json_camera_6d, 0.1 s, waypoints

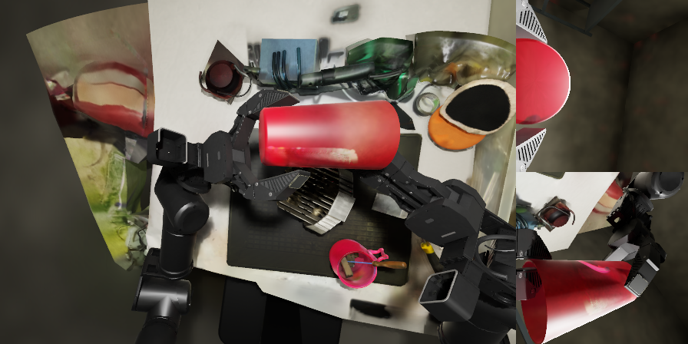R 152 -33 374, -74 -62 25, 14 -51 -85, 10. L 60 -51 301, 75 -22 -62, 9 97 -23, 98. Camera 713, -12 3 -99
{"right": {"position": [0.152, -0.033, 0.374], "rotation": [-0.655, 0.594, -0.467, 0.143, -0.509, -0.849], "gripper": 0.010}, "left": {"position": [0.060, -0.051, 0.301], "rotation": [-0.650, -0.121, -0.750, 0.088, 0.969, -0.233], "gripper": 0.098}}

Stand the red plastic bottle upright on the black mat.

{"right": {"position": [0.151, -0.034, 0.372], "rotation": [-0.654, 0.594, -0.469, 0.144, -0.511, -0.848], "gripper": 0.000}, "left": {"position": [0.060, -0.052, 0.301], "rotation": [-0.653, -0.121, -0.748, 0.088, 0.968, -0.233], "gripper": 0.100}}
